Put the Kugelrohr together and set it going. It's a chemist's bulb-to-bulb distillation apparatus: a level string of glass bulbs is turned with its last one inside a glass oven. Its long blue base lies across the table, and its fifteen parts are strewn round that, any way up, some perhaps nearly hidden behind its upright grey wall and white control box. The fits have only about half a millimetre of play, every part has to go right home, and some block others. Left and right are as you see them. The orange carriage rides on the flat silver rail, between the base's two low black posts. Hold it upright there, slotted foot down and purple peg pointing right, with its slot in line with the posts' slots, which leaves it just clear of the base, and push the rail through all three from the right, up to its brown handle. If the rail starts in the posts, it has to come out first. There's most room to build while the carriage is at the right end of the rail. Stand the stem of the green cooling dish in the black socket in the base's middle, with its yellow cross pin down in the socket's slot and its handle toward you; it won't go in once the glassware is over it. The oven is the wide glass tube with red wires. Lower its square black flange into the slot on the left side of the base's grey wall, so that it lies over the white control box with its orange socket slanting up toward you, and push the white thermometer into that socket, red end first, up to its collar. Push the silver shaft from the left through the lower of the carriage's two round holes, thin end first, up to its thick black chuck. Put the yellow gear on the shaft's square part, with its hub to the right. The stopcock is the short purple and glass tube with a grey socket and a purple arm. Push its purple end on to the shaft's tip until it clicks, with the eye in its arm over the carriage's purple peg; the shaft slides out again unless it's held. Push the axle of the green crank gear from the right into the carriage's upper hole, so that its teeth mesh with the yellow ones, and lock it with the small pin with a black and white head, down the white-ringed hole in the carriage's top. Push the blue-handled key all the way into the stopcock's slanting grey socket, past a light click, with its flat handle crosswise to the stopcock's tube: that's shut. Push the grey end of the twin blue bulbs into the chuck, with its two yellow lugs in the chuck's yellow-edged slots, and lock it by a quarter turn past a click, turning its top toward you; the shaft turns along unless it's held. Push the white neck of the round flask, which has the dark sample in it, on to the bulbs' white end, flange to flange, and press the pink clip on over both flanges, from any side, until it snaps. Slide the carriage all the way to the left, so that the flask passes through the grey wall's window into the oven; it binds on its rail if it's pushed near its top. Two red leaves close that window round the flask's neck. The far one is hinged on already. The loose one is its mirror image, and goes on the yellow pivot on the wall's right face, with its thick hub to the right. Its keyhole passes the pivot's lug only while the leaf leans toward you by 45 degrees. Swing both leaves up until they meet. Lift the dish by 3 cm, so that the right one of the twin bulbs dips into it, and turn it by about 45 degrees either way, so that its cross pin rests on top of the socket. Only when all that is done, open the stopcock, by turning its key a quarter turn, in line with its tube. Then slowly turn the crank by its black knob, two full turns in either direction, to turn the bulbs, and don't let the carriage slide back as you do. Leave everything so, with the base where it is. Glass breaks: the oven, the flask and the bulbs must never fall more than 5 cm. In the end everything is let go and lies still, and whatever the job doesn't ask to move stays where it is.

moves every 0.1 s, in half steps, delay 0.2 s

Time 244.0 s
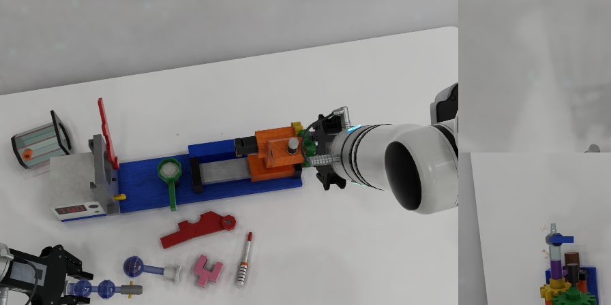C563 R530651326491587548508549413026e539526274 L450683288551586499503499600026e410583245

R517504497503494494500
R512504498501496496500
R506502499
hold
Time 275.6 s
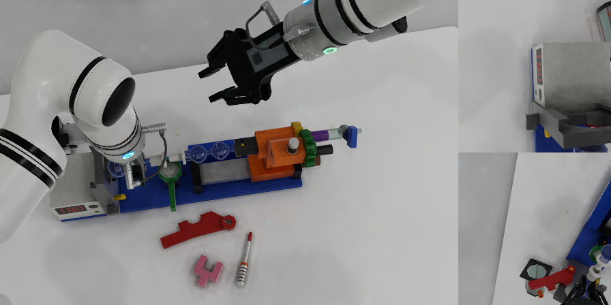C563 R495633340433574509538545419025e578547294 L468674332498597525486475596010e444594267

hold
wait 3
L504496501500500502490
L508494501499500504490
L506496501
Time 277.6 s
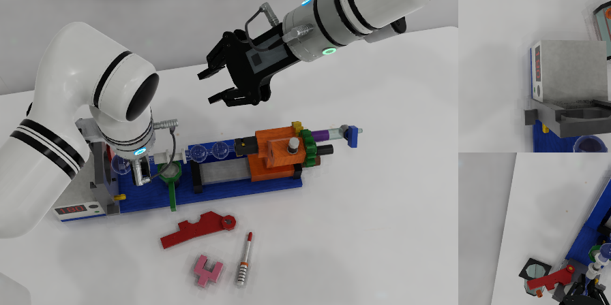C563 R494633339433574509539545419025e578547294 L469673333493597524485475596010e448593269

L528498504
L514498504
L512498502
L512498502
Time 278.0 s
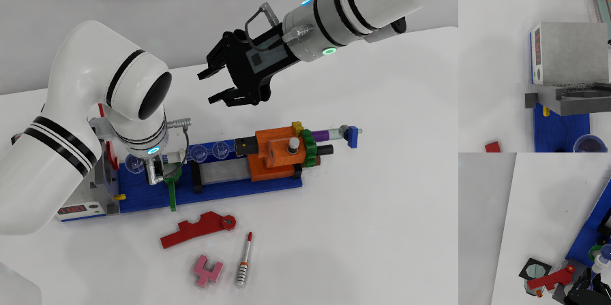C563 R494633339433574509539545419025e578547294 L474673333495597525486475596010e450593269

L512498502
L512498502
L512498502
L510498502
L510500502
L510500502
L510500502
L508500501502500500490
L508500501502500500514
L508500501500502498512
L506498501500502498509
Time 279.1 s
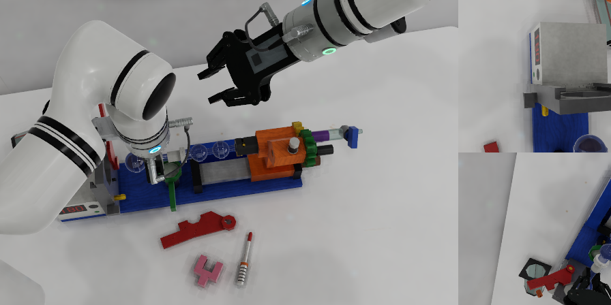C563 R494633339433574509539545419025e578547294 L474673333495597525486474596011e450593270

L490500500
L490500500
L492500501
L496500499
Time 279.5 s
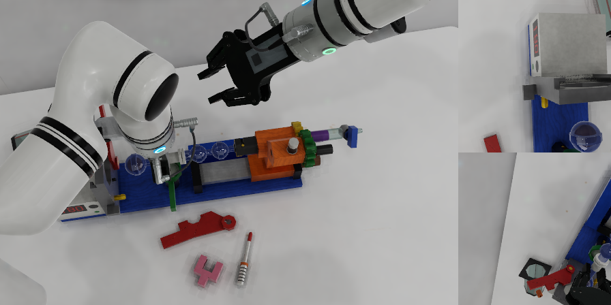C563 R494633339433574509539545419025e578547294 L476673334497597526487474596020e451593270

L500470490
L501438482
L502448472508516503500
L502474464515528506500
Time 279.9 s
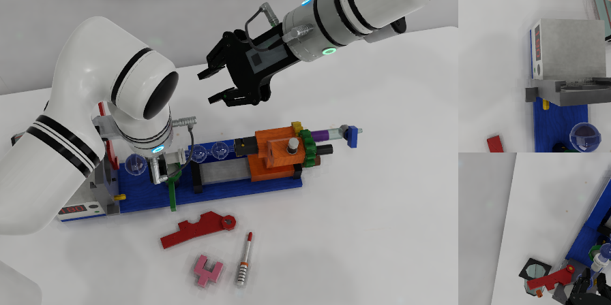C563 R494633339433574509539545419025e578547294 L476669332496597525486474596020e449593269

L499498457515532506500
L498502461515532506500
L498504461515532506500
L500504464515532506500
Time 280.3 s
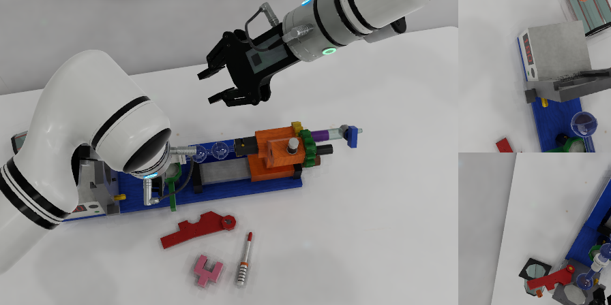C563 R494633339433574509539545419025e578547294 L477663325498593536507465593020e440596264

L500504464515532506500
L500504464517532507500
L500504462517532507500
L500504462515532506500
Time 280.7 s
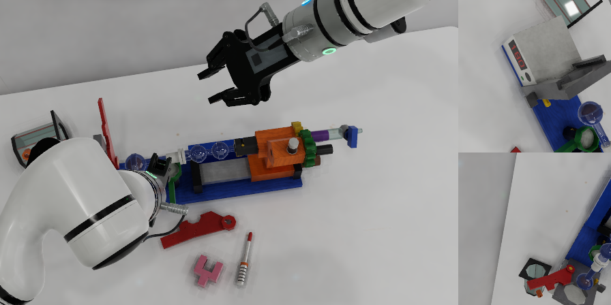C563 R494633339433574509539545419025e578547294 L477664318503589546531455584020e431600255

L500504464515530506500
L498502463515530506500
L500502462515532506500
L498504463517532507500
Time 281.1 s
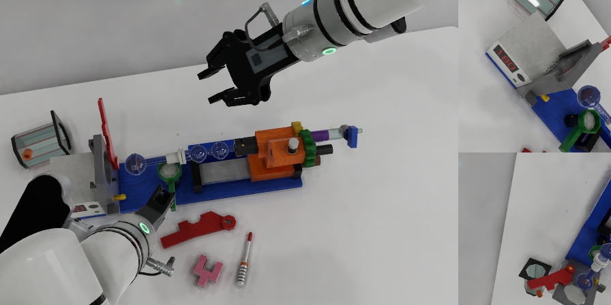C563 R494633339433574509539545419025e578547294 L478665310511583555551448568021e422602244

L500508464517530509500
L498512463517530511500
L502514464516530513500
L501520466518528515500
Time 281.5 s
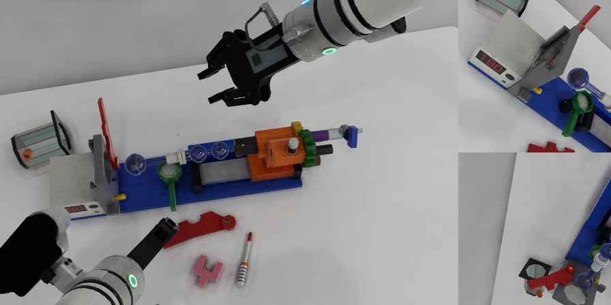C563 R494633339433574509539545419025e578547294 L479666303520577561569445547021e417602230

L509532457515518510500e646586278
L509536457515516510500e639540323
L510536463517514511500e607504373
L509536467518516513500
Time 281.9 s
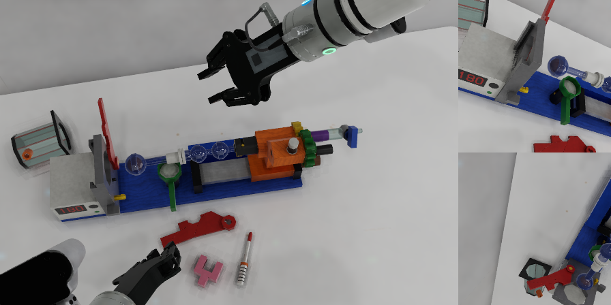C563 R494633339433574509539545419025e578547294 L480669297525571566585452520021e429612199

L507534469520518515500
L505534468520520517500
L505534468518520517500
L505534468517522519500
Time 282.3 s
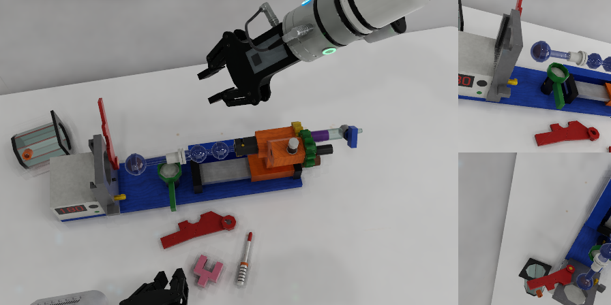C563 R494633339433574509539545419025e578547294 L482676290527564572592461501021e443611181

L505534468519522521500
L507534469519522519500
L505520483511512510500
L502516484511512510500
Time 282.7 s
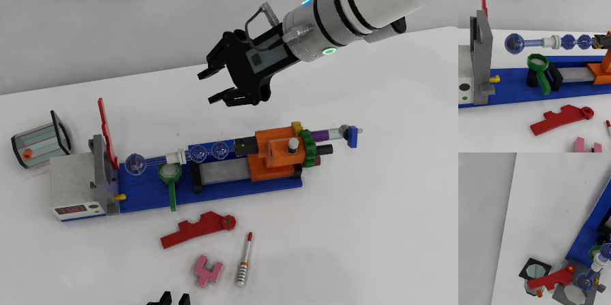C563 R494633339433574509539545419025e578547294 L483683284530558576595476480021e444608177

L506516485514514512500
L505522481510514512500
L503510492507508505500
L503506496507506505500
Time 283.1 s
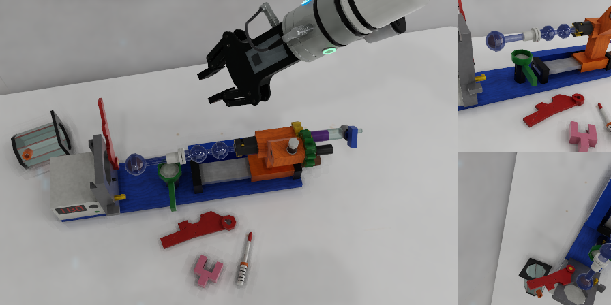C563 R494633339433574509539545419025e578547294 L484687280533554578594486470021e443608177

L503508492507508507500
L505510491507508507500e482502513
L505508493507508507500e479504517
L499510494506506503500
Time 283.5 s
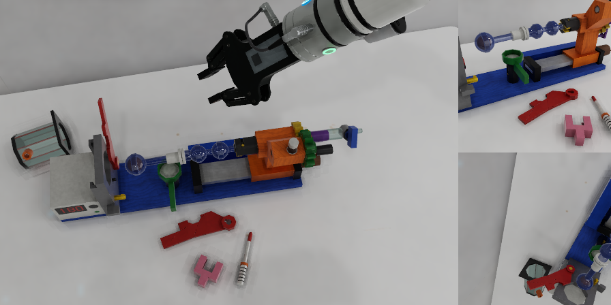C563 R494633339433574509539545419025e578547294 L484689278534552578593493464021e442608178

L501510492507508505500
L501506496503504505500
hold
L504496503
